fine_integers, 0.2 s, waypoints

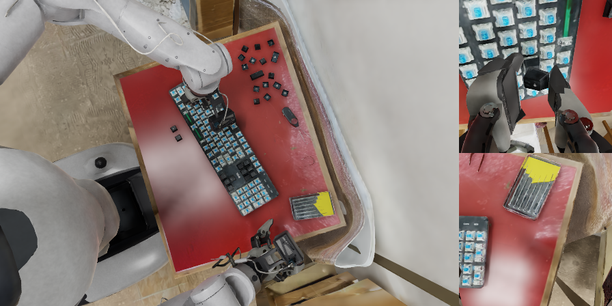R 453 -243 177, 79 12 -60, 16 -99 2, 121. L 384 193 68, -20 -2 -98, -97 -11 20, 19. Camera 383 -48 1068, 3 7 -100, 92 -40 0
45275,-24336,17684,-27502,-2393,-13709,12060,38391,19328,6778,22241,-19895,-1991,1916

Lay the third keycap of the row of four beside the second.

45275,-24336,17684,-27502,-2393,-13709,12060,38028,19185,6726,22206,-19889,-1995,747
